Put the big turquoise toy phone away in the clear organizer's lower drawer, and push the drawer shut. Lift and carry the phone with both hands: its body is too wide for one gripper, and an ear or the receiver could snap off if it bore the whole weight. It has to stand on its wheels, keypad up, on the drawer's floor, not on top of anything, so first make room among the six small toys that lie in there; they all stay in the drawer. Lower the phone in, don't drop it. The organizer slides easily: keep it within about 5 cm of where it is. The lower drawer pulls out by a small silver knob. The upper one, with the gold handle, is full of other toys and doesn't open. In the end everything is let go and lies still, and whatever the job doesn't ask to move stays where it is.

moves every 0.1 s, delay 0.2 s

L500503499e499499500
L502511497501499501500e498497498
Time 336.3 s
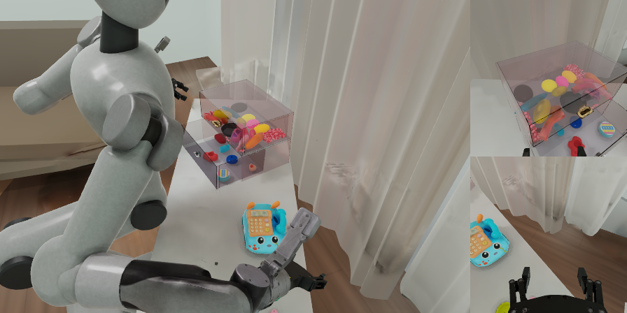C539 R541668357557557560573499431070e428644336 L454665549583555499500497400069e352630487

L503522492501498503500e495493496
L503531485501498504500e493490494
L503538478502498504500e491487493
L502541472501497503500e490484492
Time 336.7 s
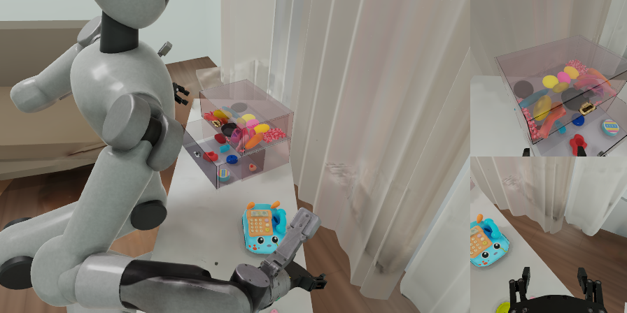C539 R541668357557557560573499431070e428644336 L455673547582558503503500400069e351628486

L499541465500497503500e490482491
L496539460500496503500e490480490
L494535457499494502500e490479490
L492530455498493501500e491478491
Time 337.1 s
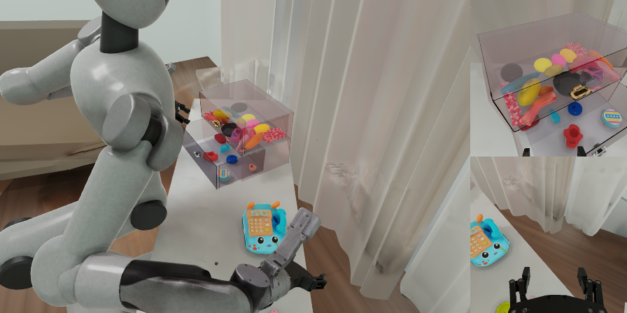C539 R541668357557557560573499431070e428644336 L456689535579560510510504401069e347621483

L489523455498492500500e492479491
L487517458497492500500e493479492
L487512462497492501500e494482493
L488508469497492501500e496485495
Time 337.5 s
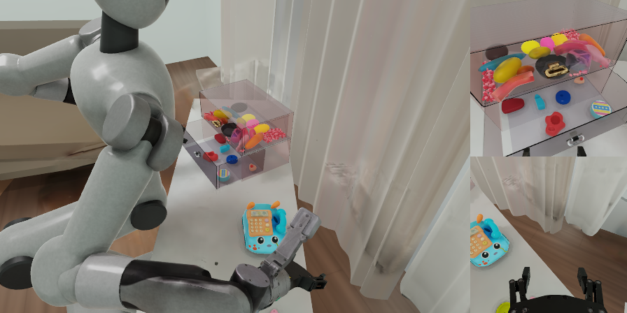C539 R541668357557557560573499431070e428644336 L452699519577561518522502402069e344613480

L490504476497494500500e497488496
L494502486498497500500e498493497
L497501494e499497499
hold
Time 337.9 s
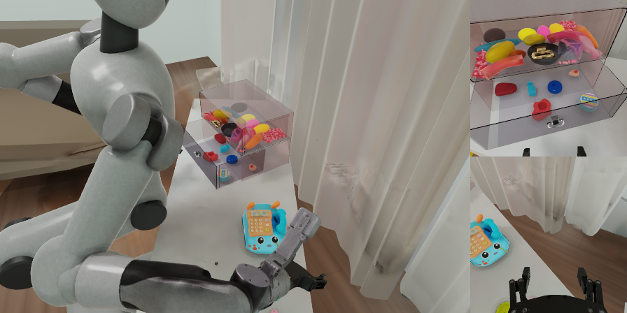C539 R541668357557557560573499431070e428644336 L448701510575562523530499405069e342608478

hold
hold
hold
L505503500501498499484
L509507501502496498484
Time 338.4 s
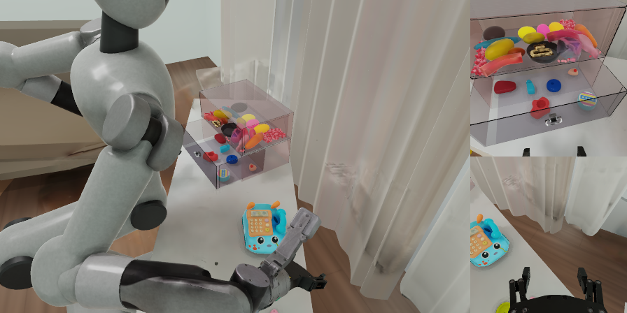C539 R541668357557557560573499431070e428644336 L448701509575562523530499405069e342609477

L511509502501495497490
L511509502501495497500
L511509502501496497500
L511509502501496497500
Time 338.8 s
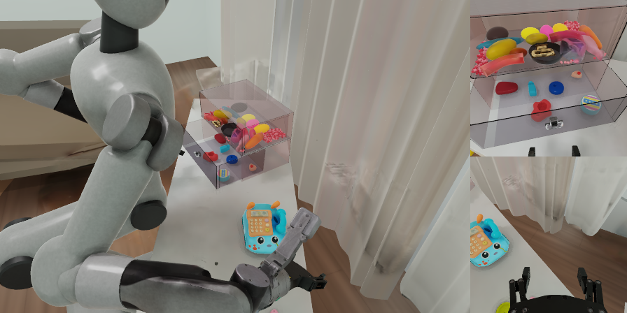C539 R541668357557557560573499431070e428644336 L451704510575559529536501407054e344614475

L510510502501495497500
L510509501501495497500
L507506501500497498500
L507505501500498498500
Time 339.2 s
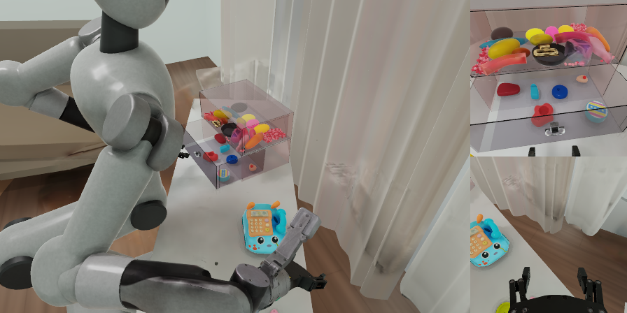C539 R541668357557557560573499431070e428644336 L455708510575556535542501409054e347620472

L507506502501497498500
L507506501501497498500
L506506501500497498500
L506505502
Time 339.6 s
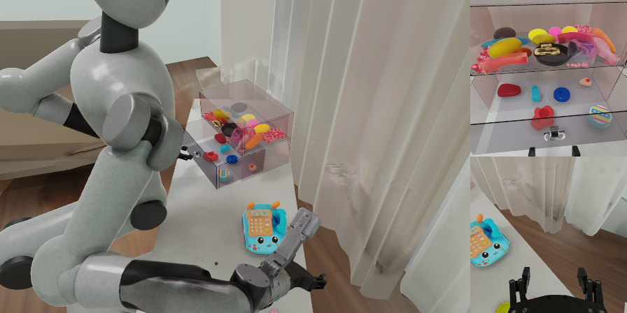C539 R541668357557557560573499431070e428644336 L458710511576553538545500411054e349624470

L506505501501498499500
L505505501
L505504501500498499500
L505503502
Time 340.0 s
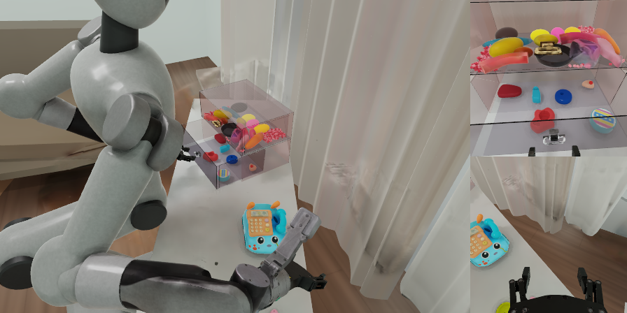C539 R541668357557557560573499431070e428644336 L460712511575552540547500412054e351628469

L505503501
L504503502500499499500
L504503502
L504502501500499499500
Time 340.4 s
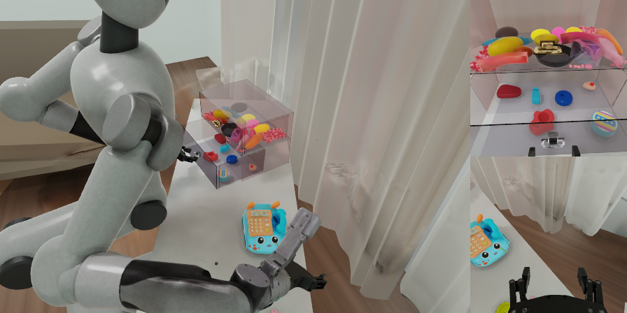C539 R541668357557557560573499431070e428644336 L462713512575551541548500412054e353630468

L504502502
L504502502
L504502502
L504502502
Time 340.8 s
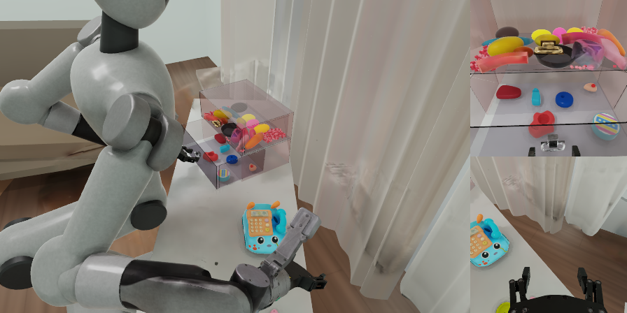C539 R541668357557557560573499431070e428644336 L463713512576550542549499413054e354631468

L504502502
L504502503
L502502502
L501501501500499500460
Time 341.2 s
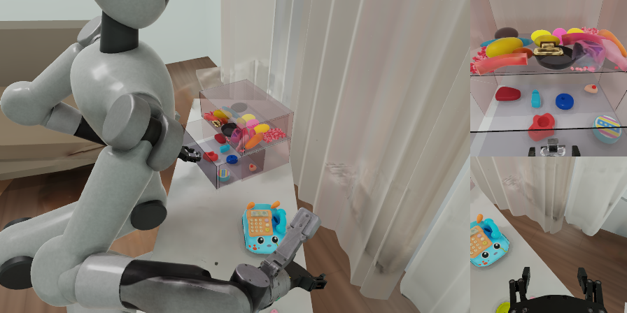C539 R541668357557557560573499431070e428644336 L465714513576550542549500413054e354632468

L501501501500499500460
L501500500500500500460
L501500500500500500461
L500501500500500500461
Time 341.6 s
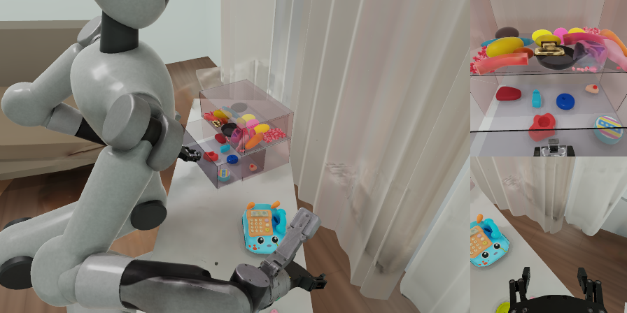C539 R541668357557557560573499431070e428644336 L465714513575550543550500413040e355633468

L500501500500500500461
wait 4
L495500497
L490500494
L487500492
L487500492
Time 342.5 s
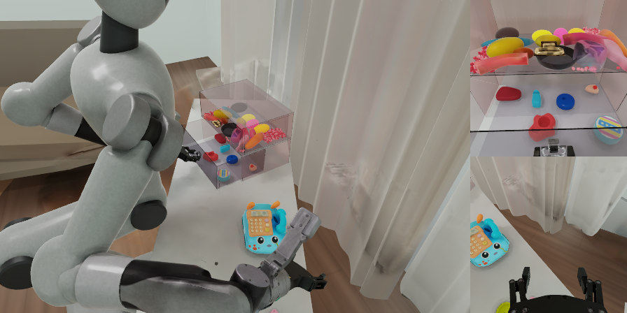C539 R541668357557557560573499431070e428644336 L463714513575550543550500413040e354632468

L487500492
L488500493
L492500495
L492500496
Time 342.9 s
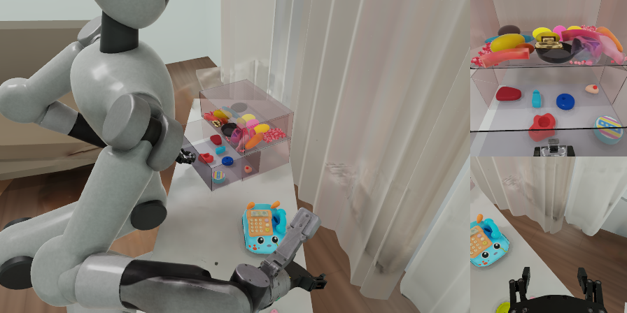C539 R541668357557557560573499431070e428644336 L459714510575550543549500413040e352629467

L491500495
L491500495
L492500495e496494504
L492500496e496495505
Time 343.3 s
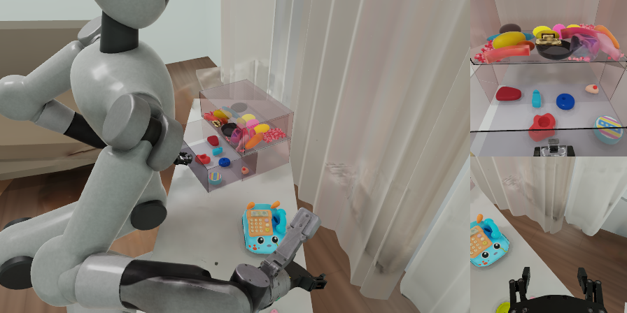C539 R541668357557557560573499431070e428644336 L456714508575550543549500413040e351627466

L493500496
L494500497
L494500497
L494500497
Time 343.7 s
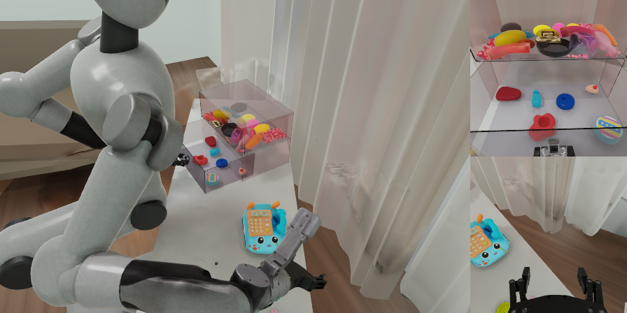C539 R541668357557557560573499431070e428644336 L453714507575550543550500413040e350625467

L494500497
L495500497
L495500498
L495500498
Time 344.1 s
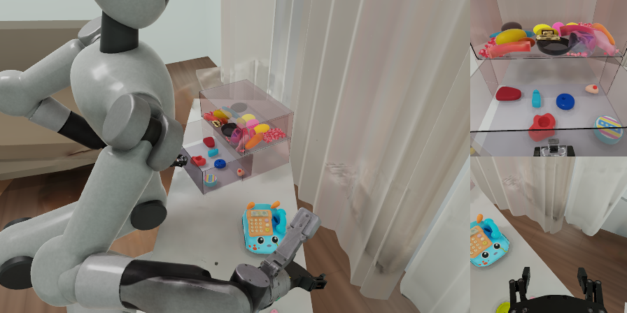C539 R541668357557557560573499431070e428644336 L452714506575550543550500413040e349624466

L495500498
L495500498
L495500498
L494501497
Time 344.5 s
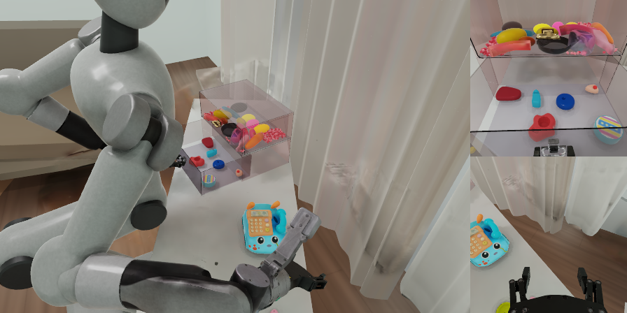C539 R541668357557557560573499431070e428644336 L450714505575550543549500413040e349623466

L494501497
L495500498
L496500498
L497500499
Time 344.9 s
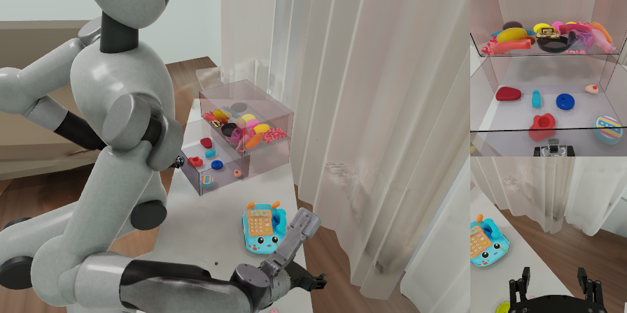C539 R541668357557557560573499431070e428644336 L449714504576550543549500413040e348622466

L498500499
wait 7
L500500501500500500514
L500500501500500500513
L500500500500500500511
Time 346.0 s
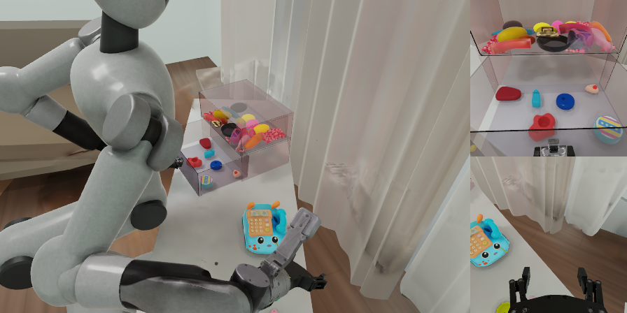C539 R541668357557557560573499431070e428644336 L448714503575550543549500413045e348621466

hold
hold
hold
hold
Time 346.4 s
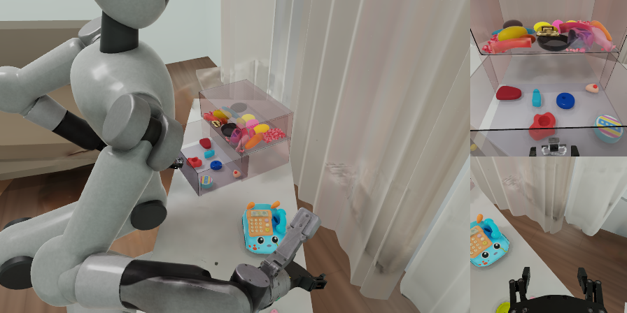C539 R541668357557557560573499431070e428644336 L448714503575550543550500413051e348620466

L497496499
L494491497
L493488496
L494487497
L497486499
L499485501
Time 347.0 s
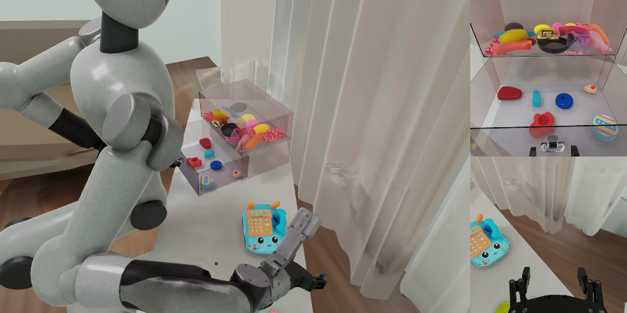C539 R541668357557557560573499431070e428644336 L446710502575550542550499413051e346617465

L500485502
L500485501
L501486501500502501476
L501486502500504502476
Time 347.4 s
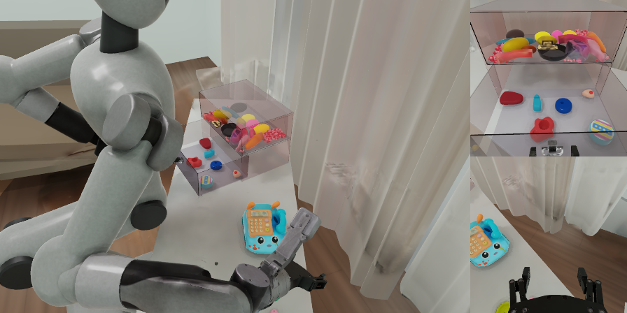C539 R541668357557557560573499431070e428644336 L446704502575550543550499413051e345612466

L503486503499507504485
L505486502498510505500
L507485503498512505500e493484532
L507487503498513505500
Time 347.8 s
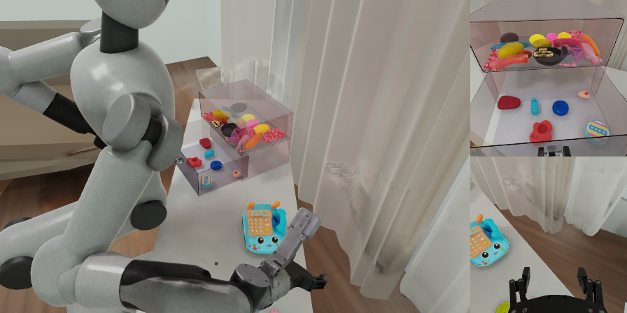C539 R541668357557557560573499431070e428644336 L447699502576555534541500409028e342607471

L505491502499509503500
L502496501501503501500
hold
hold
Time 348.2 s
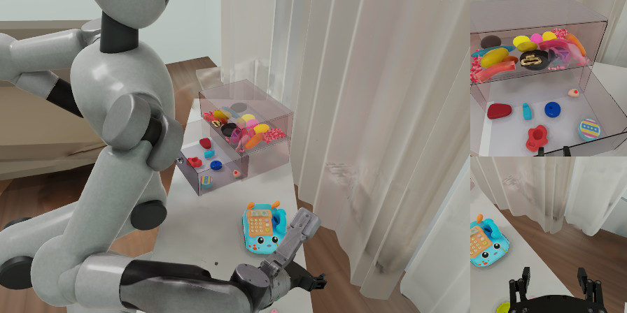C539 R541668357557557560573499431070e428644336 L448696503577559525531500405028e341603479

hold
hold
L505499502500500499500
L511499504500500498500
L514499506501501497500
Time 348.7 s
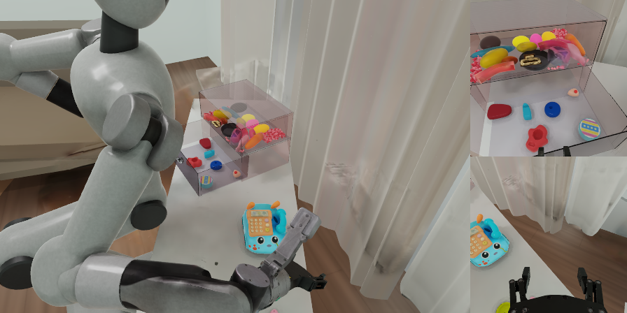C539 R541668357557557560573499431070e428644336 L449696503577559525531500405028e341604480

L514500506501501497500
L514502505500502498500
L514502504500503500500
L513503505500505502500
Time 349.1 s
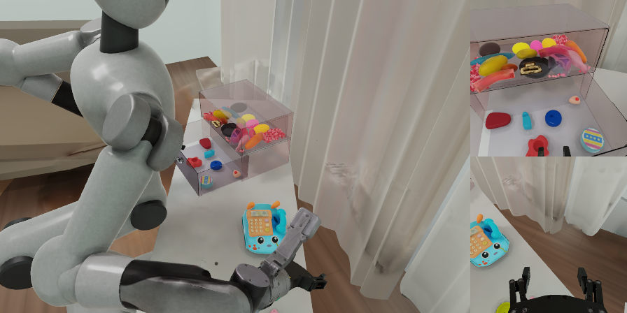C539 R541668357557557560573499431070e428644336 L455696505579556524529499404028e342608481

L514504505499507503500
L514504505499510506500
L514505505499512508500
L514505505500513509500
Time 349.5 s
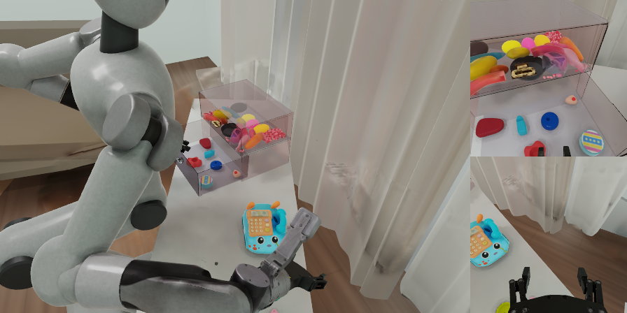C539 R541668357557557560573499431070e428644336 L459699506577562515520499402028e344613488

L513506505500514510500
L513507504501515510500
L512507505501515511500
L511509505501515512500
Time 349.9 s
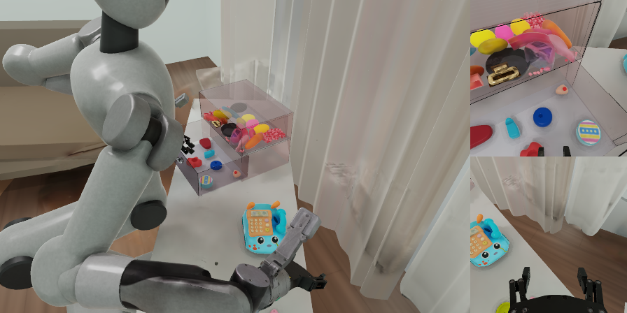C539 R541668357557557560573499431070e428644336 L463702507568574499500499400028e349617502

L511508505503515511500
L511509504503515510500
L510510503502516509500
L509511504503517508500
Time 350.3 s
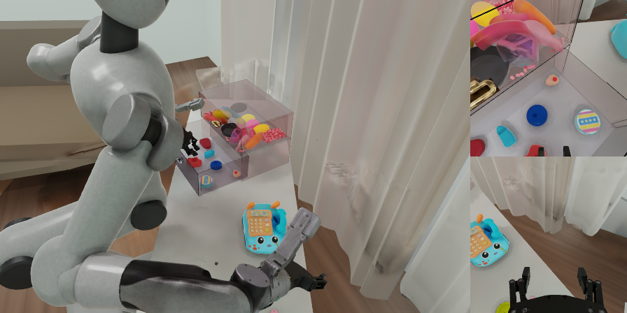C539 R541668357557557560573499431070e428644336 L466707507552584488479499402028e359620518

L508512505504517508500
L507512504503518506500
L507512503502518504500
L505513503501518502500
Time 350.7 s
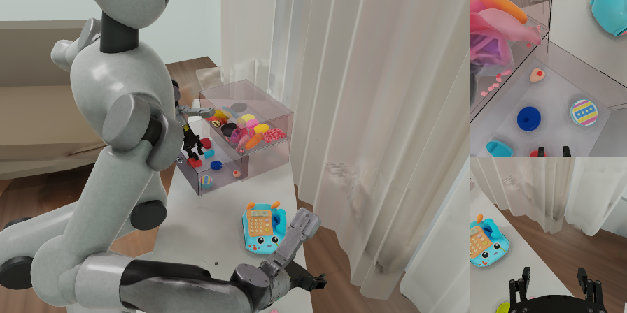C539 R541668357557557560573499431070e428644336 L468712507538590478455497411028e371621530

L504513502500518501500
L502513502499518500500
L502513500498518499500
L501513500498517500500
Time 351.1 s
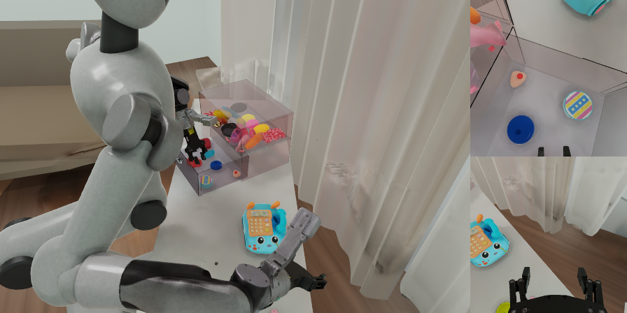C539 R541668357557557560573499431070e428644336 L468717506529590468432496427028e380623536

L501513499497517500500
L500512501497516499500
L498512504497514500500
L495508508499508500500
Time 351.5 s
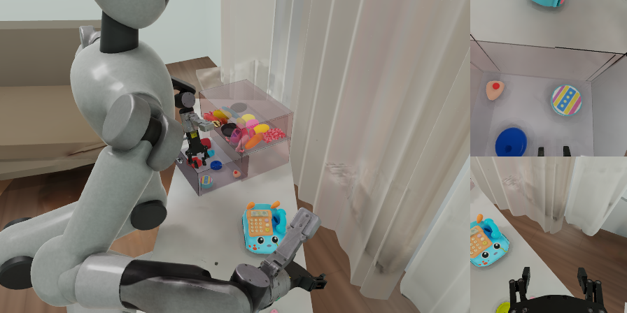C539 R541668357557557560573499431070e428644336 L467723506519589458416493447028e385626537

L494504512
L491502514
L490501514
L490501514
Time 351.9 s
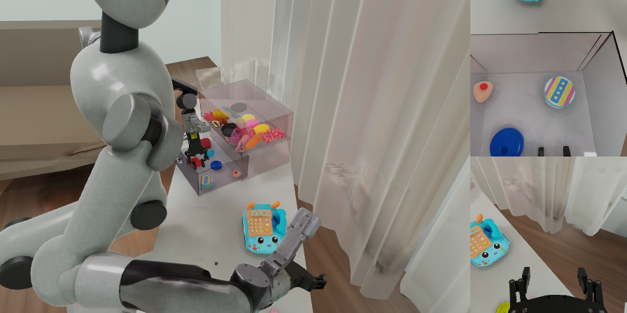C539 R541668357557557560573499431070e428644336 L465725509516588456412493453028e387626537

L490501514
L490501514502500501500
L490501514503500502500
L491501514504500502500
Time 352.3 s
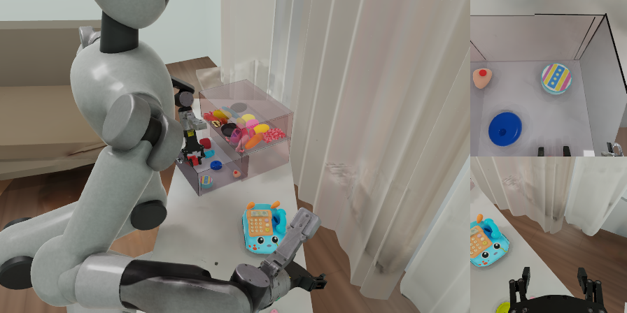C539 R541668357557557560573499431070e428644336 L461725514516589456412493453028e386624538

L491501514506500502500
L492501514508500502500
L492500514508500503500
L492500513509499504500
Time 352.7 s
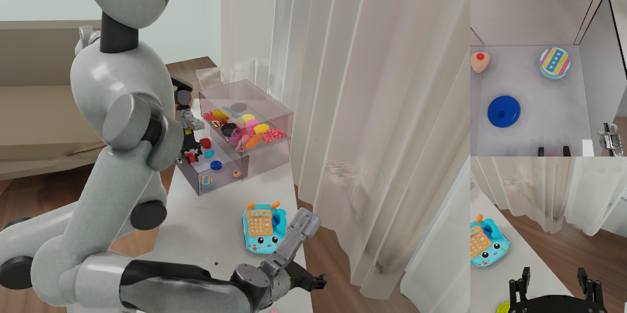C539 R541668357557557560573499431070e428644336 L458726519513592464412494453028e385621539

L492501513510499504500
L491501512509500504500
L491501512509500504500
L492501512510500503500
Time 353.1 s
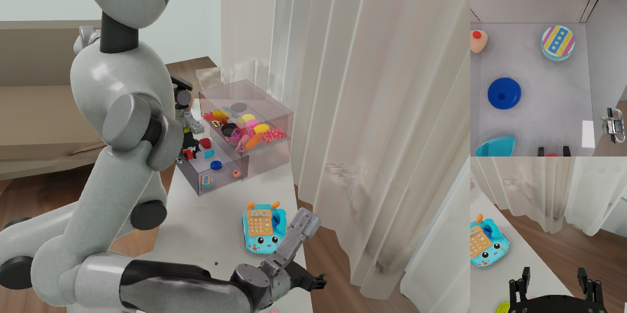C539 R541668357557557560573499431070e428644336 L455726525509597477413496451028e384619540

L492500512510499503500
L499499503503497501500
L507498495496495498500
L512498493494494496500
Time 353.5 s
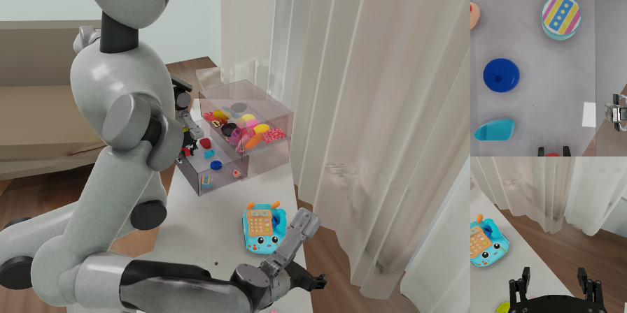C539 R541668357557557560573499431070e428644336 L452726529505599488414498449028e384618540

L511498494495493496500
L511498493495493496500
L511499493495493495500
L512499493495493495500
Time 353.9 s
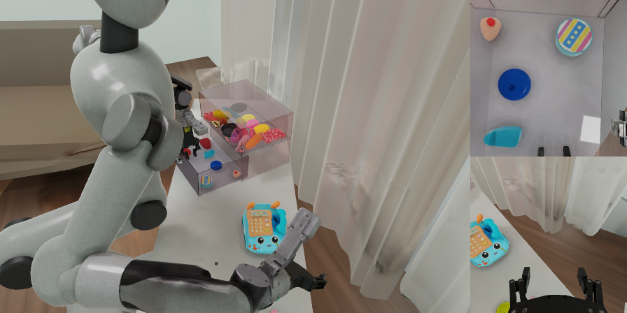C539 R541668357557557560573499431070e428644336 L457725525512597481419499441028e383619539

L510499494495494496500
L511498494495493496500
L511499494495493495500
L511499493495492495500
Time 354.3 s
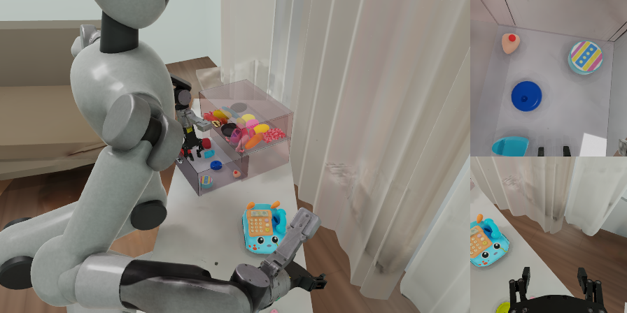C539 R541668357557557560573499431070e428644336 L462724522521594475425499433028e382621538

L510500493496492495500
L511500494496491494500
L511500493496491493500
L511501493496490493500
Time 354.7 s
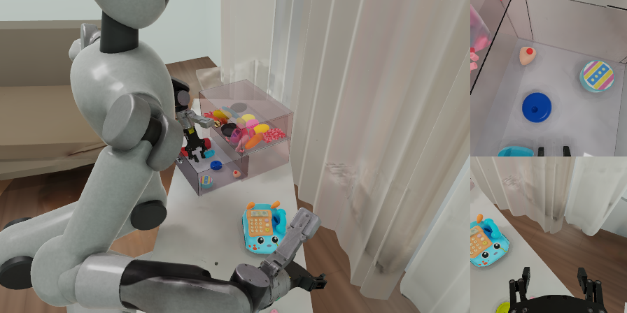C539 R541668357557557560573499431070e428644336 L467724519532591472434501425028e380623535

L511501492496489492500
L512502493497489492500
L511502493497489492500
L512501493497490492500
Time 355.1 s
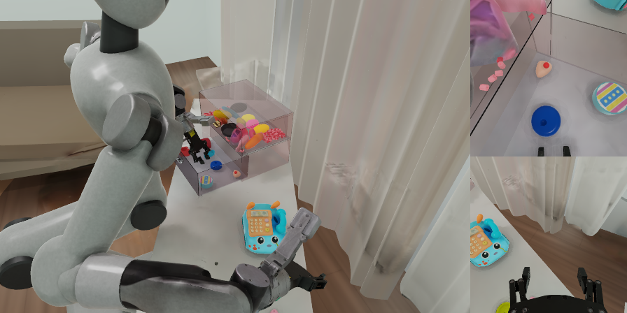C539 R541668357557557560573499431070e428644336 L473725517546585475446504416028e376626531

L512502494497491493500
L513501495497492493500
L512501497498493494500
L512501498498495494500
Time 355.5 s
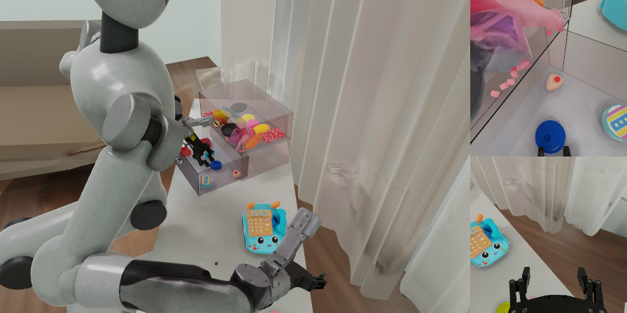C539 R541668357557557560573499431070e428644336 L478725514559578478458506409028e374631525

L513501498498496495500
L508501500499497497500
L508500499499498497500
L508500499499498496500
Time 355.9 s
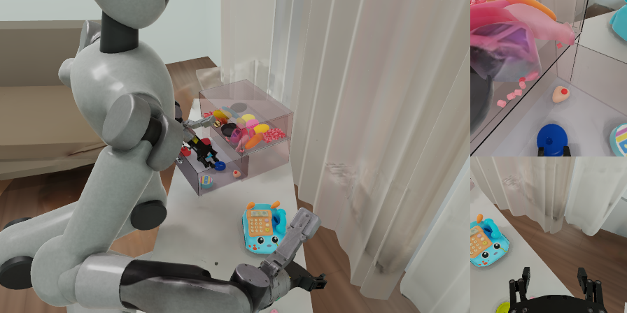C539 R541668357557557560573499431070e428644336 L483725513565573480464506407028e374635522

L509500499499497496500
L508501499499497497500
L508501499499498497500
L508501499499499497500
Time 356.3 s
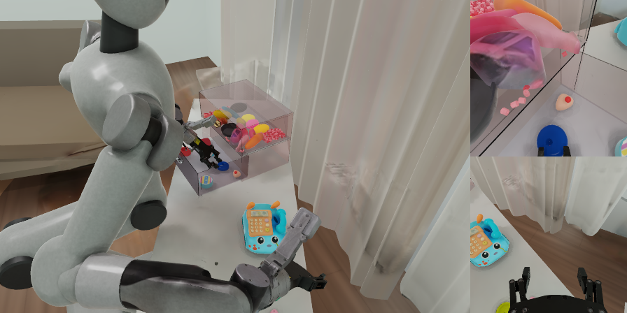C539 R541668357557557560573499431070e428644336 L486725512570569481468507406028e374637520

L506501500
L505500500499498498500
L505500500
L504500500499499498500
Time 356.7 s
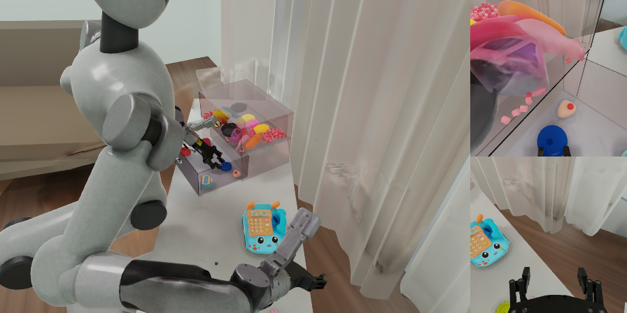C539 R541668357557557560573499431070e428644336 L489725512572567482470507405028e375639518

L504501501500499498500
L504501500500498498500
L505501499
L504500499499499499500
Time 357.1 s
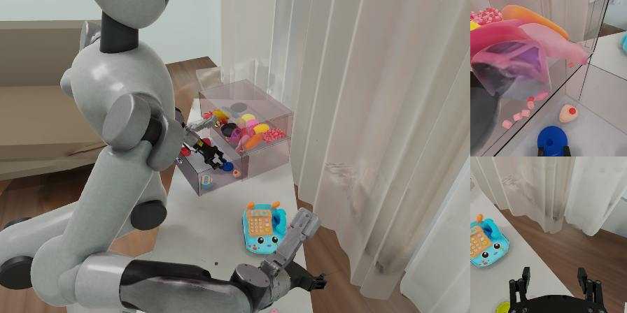C539 R541668357557557560573499431070e428644336 L491725511574565483472507404028e376640517

L504500500499499498500
L504501500
L505501500500499498500
L505500500500499498500
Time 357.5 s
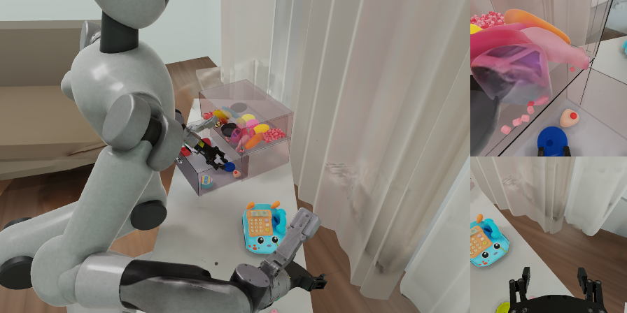C539 R541668357557557560573499431070e428644336 L493725511576563483473506404028e376642516

L504501500499499498500
L503501500
hold
hold
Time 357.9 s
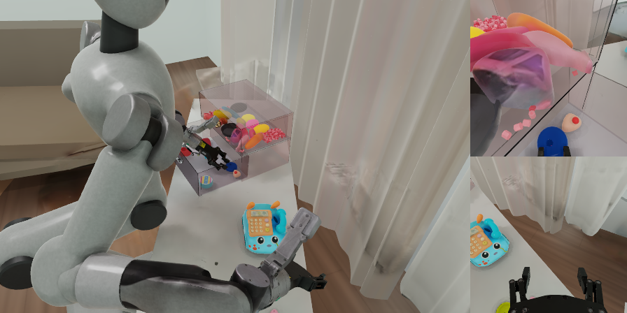C539 R541668357557557560573499431070e428644336 L494725511578561483474507404028e377643515

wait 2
L495500503500502501500
L490500505501505503500
L487500509501506503493
L487500509501506503493
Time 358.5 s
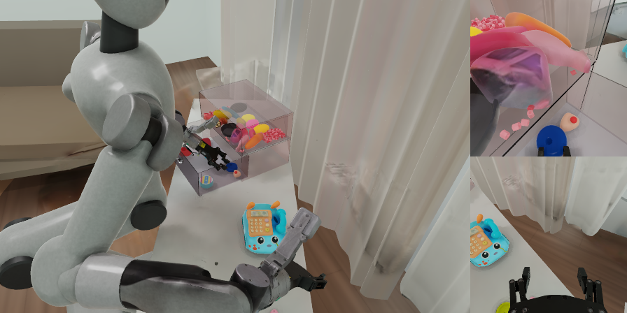C539 R541668357557557560573499431070e428644336 L493725511576562481471506405028e377642516

L488501511502506503493
L489500512503505502500
L491499514505504502500
L492499514505503502500
